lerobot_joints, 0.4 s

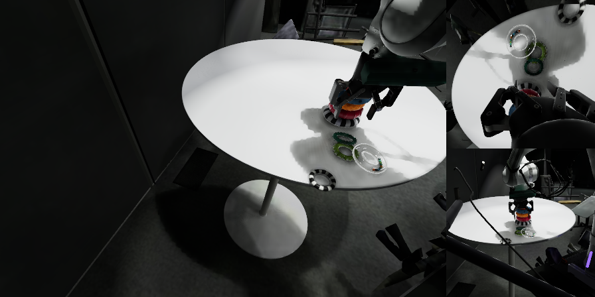R joints 35 23 -30 -129 14 146 31, 534 29 66, -2 -7 -100, 56 83 -7, 78. Camera 265 536 423, 62 -29 -73, -42 -91 1
{"j1.pos": 35.0, "j2.pos": 22.6, "j3.pos": -29.9, "j4.pos": -128.9, "j5.pos": 13.7, "j6.pos": 146.3, "j7.pos": 30.7, "grip.pos": 88}

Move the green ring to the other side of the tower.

{"j1.pos": 33.6, "j2.pos": 19.5, "j3.pos": -26.9, "j4.pos": -134.8, "j5.pos": 18.4, "j6.pos": 151.1, "j7.pos": 27.4, "grip.pos": 89}
